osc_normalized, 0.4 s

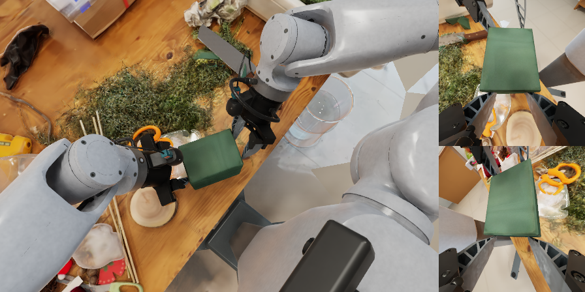R 206 -150 146, -6 62 -78, 77 -47 -43, 53. L 274 -33 142, -25 -43 -87, -86 51 0, 49. Camera 151 -3 765, 14 -19 -97, -78 -62 1

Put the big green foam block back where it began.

[-0.047, -0.140, 0.003, 0.000, 0.000, 0.000, -0.28, -0.044, -0.143, -0.002, 0.000, 0.000, 0.000, -0.19]
